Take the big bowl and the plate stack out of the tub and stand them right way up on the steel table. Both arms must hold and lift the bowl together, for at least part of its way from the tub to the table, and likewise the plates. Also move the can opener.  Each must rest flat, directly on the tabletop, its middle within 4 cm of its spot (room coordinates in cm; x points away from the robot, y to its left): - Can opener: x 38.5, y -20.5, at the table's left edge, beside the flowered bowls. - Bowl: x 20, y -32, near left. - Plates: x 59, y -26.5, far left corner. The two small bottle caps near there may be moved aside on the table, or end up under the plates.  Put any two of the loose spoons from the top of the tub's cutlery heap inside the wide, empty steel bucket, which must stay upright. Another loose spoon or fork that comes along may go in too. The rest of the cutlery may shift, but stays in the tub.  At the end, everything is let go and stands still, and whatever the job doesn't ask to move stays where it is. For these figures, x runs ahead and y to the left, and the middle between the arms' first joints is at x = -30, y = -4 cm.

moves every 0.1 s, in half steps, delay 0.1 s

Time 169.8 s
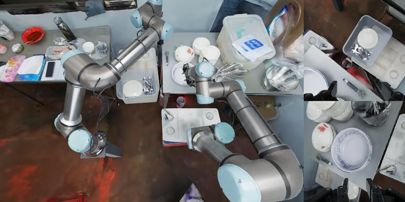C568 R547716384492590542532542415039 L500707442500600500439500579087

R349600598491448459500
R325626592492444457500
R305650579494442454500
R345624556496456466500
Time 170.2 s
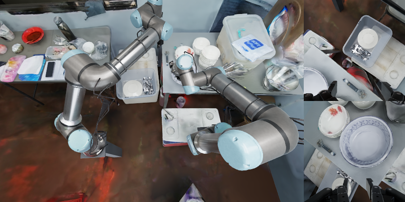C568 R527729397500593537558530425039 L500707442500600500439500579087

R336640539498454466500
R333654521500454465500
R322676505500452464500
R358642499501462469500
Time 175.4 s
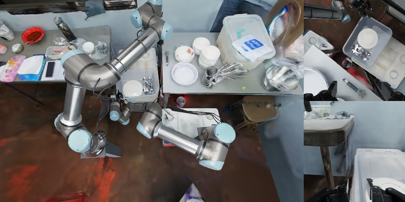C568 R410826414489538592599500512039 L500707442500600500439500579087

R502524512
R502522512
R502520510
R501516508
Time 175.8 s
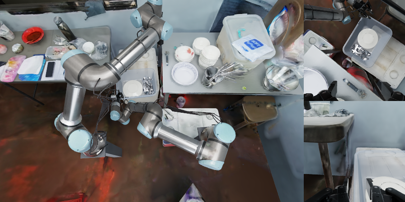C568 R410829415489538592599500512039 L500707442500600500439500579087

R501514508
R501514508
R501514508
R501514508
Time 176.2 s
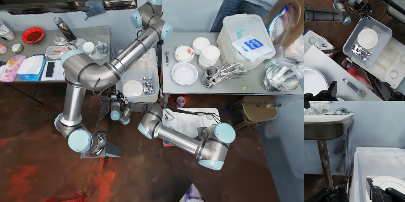C568 R410831416489538592599500512039 L500707442500600500439500579087

R501512506
R501512506
R501510506
R501508506
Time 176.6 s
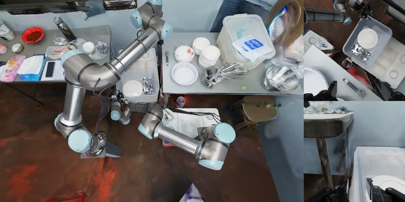C568 R410832416489538592599500512039 L500707442500600500439500579087

R501508506
R501508506
R501508506
R501510506
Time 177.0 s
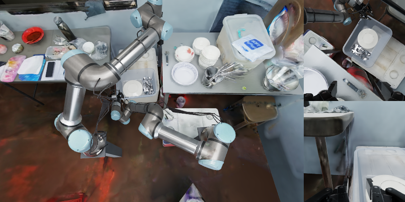C568 R410833417489538592599500512039 L500707442500600500439500579087

R501510504
R501510504
R501508504
R501508506
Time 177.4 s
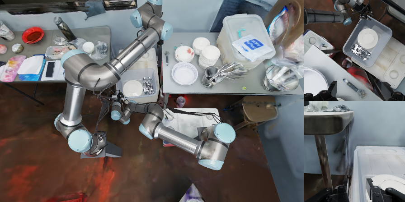C568 R410834417489538592599500512039 L500707442500600500439500579087

R501508506
R501506504500500500460
R501504504500500500460
R501504504500500500460
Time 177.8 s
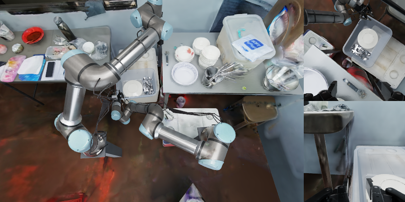C568 R410834417489538592599500512039 L500707442500600500439500579087

hold
R500502502500500500475
R502502502500500500483
R502502502500500500483
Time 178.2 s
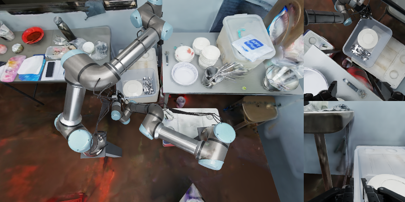C568 R410835417488538592599500512017 L500707442500600500439500579087

R502502502500500500483
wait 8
L501524508500504500500
L501586528496510501500
L500684557492518501500
L486800582484528501500
L484766572486524500500
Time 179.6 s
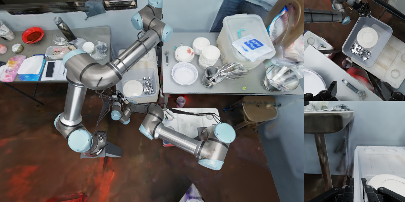C568 R410835417488538592599500512017 L501720446500600498443502582087

L485706551490518500500
L467768553486524498500
L470708538489518498500
L442818541483528497500
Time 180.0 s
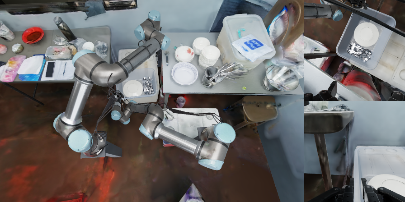C568 R410835417488538592599500512017 L499747453500600493451506587087

L450756527487522496500
L458698517489516498500
L430774506487522496500
L441716502489518496500
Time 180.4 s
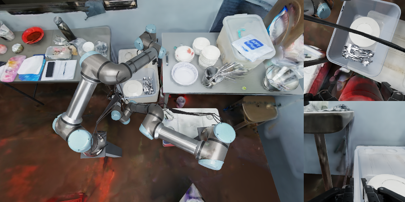C568 R410835417488538592599500512017 L493780457500599487460512591087

L406812486484526493500
L420748484487522494500
L392808462484526493500
L415734464489520494500
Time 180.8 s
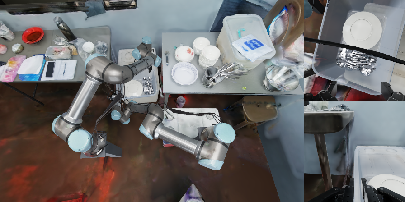C568 R410835417488538592599500512017 L484812456501598482469518593087

L395764445486524492500
L419696453491518494500
L413700444490518492500
L426666448491514494500
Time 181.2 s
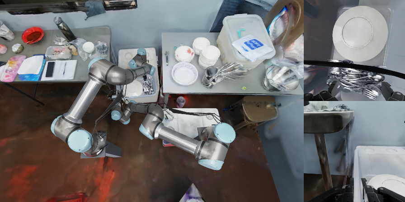C568 R410835417488538592599500512017 L475838452502597478477522595087

L444622459493510495500
L463578472495506497500
L479544483
L488522490
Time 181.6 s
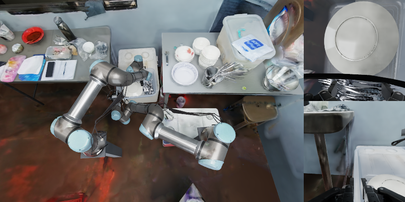C568 R410835417488538592599500512017 L467854447503597475483526595087

L493512495
L493506497
L496504499
L498502498
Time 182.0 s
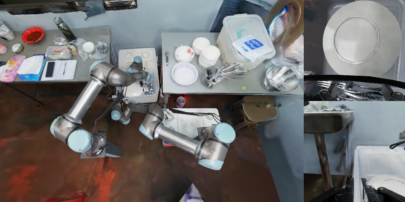C568 R410835417488538592599500512017 L467855446503597474483526595087

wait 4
L501508504
L499518506
L499520506
L500524510
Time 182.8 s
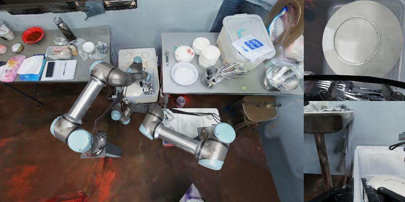C568 R410835417488538592599500512017 L466857446503597474483526595087

L498528511
L498526511
L499526508
L499526506
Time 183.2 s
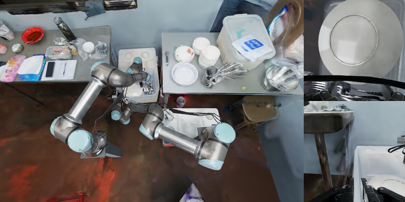C568 R410835417488538592599500512017 L466860447503597474483526595087

L499526504
L499522504
L499520504
L501518504
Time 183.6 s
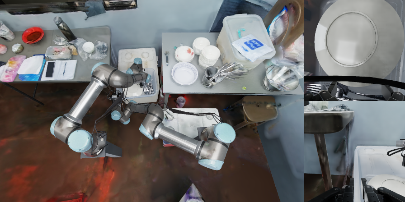C568 R410835417488538592599500512017 L466863447503597474483526595087

L501518504
L500516502
L500514502
L500512502
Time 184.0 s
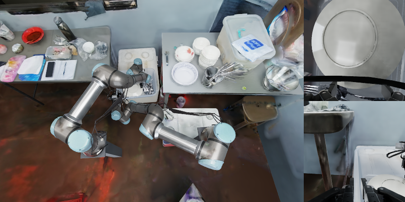C568 R410835417488538592599500512017 L466865447503596474483526595087

L498512502500498502500
L498510502
L498508502
L496506501502496502500
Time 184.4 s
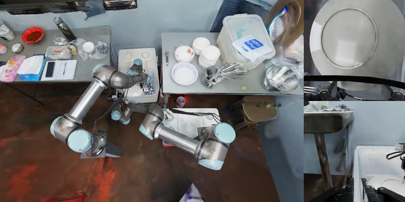C568 R410835417488538592599500512017 L466867447503597474482526595087

L496504499502494502500
L496502499502494502500
L493502497502492502500
L493500497502492502500
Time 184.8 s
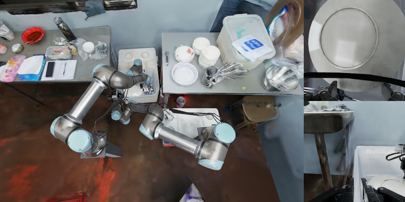C568 R410835417488538592599500512017 L465867447503597475480525595087

L491498497502492502500
L491498497502492502500
L491496497502492502500
L491496497502492502500
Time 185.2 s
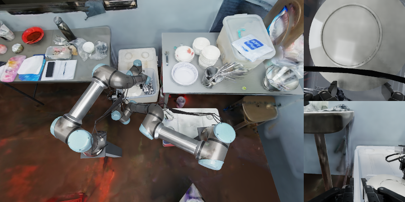C568 R410835417488538592599500513017 L465868447503597476476524594087

L489498496503492504500
L489500496503494504500
R502502502 L489500496
R505502503 L491500495
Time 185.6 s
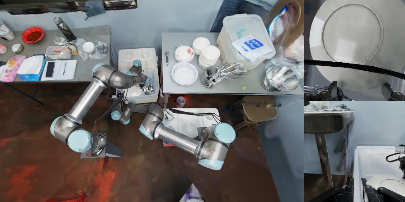C568 R410835417488538592599500513017 L464867447503597478474522594087

R505502503 L493500493
R505502503 L493500493
R505502503 L493500493
R505502503 L493500495
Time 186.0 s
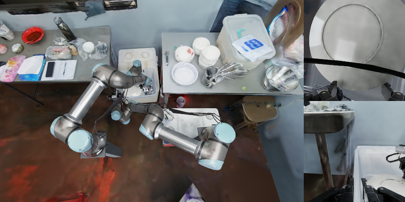C568 R410835417488538592599501513017 L464867447503598479473522594087

R507502503 L493500495
R507502503 L493500495
R507502503 L495500495
R507502503 L495500495
R507500505 L495496495502492502500
R505500505 L497492496506486501500
R505500505 L500488498511478502500
R505500505 L502486498513474502500
R505500505 L502488498513474504500
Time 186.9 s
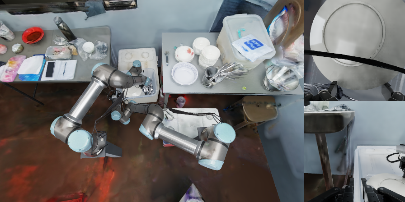C568 R410835417488538592599501513017 L465866447504598482467518593087

R505500505 L500488498513474504500
R507500505 L500490498513476504500
R507500505 L500490498515478503500
R507500505 L500492498515478503500
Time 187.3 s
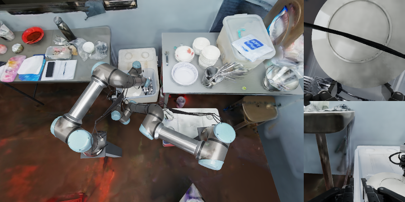C568 R410835417488538592599501513017 L465865448505599489457512590087

R507500505 L500492498515478503500
R505500505 L497490496517482503500
R505500505 L495490495521486502500
R505500505 L493488495523490504500
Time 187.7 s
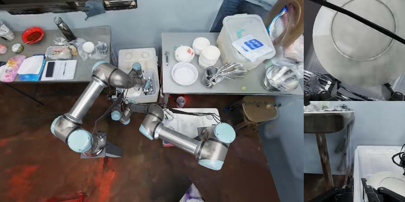C568 R410835417488538592599501513017 L466864449505600497450505586087

R505500505 L493488493525492504500
R507500505 L493488493525494506500
R507500505 L493488493525494506500
R507500505 L493488493526496508500
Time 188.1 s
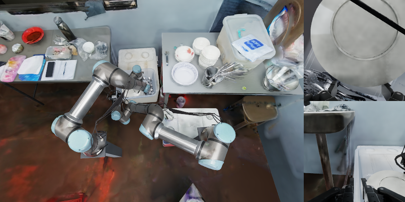C568 R410835417488538592599501513017 L466862449504600507447496585087

R507500505 L491488494526496508500
R507500505 L491488494522496508500
R507500505 L491488494520494511500
R507500505 L491488494518494511500
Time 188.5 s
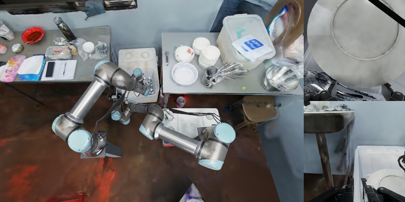C568 R410835417488538592599501513017 L465861449501598518446486583087

R507500505 L491488494517494513500
R507500505 L490490492515498514500
R507500505 L488492492513502514500
R505500507 L488494492511504514500
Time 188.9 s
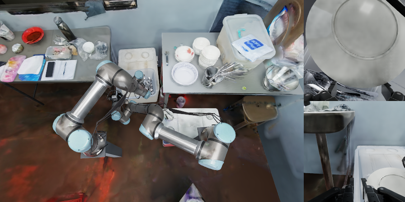C568 R410835417488538592599501513017 L465859449495596526445476580087

R505500507 L488496492509506515500
R505500507 L488496492507510519500
R507500507 L486496492504514522500
R507500505 L489492494502512524500
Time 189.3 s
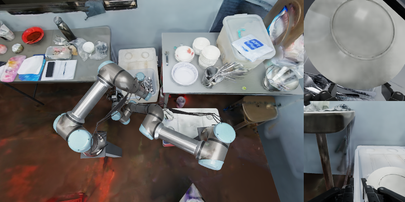C568 R410835417488538592599500513017 L464858448491595530449470580087

R507500505 L489490494499510527500
R507500505 L491488497497506527500
R507500505 L494486499497504529500
R507500505 L492486501497504529500
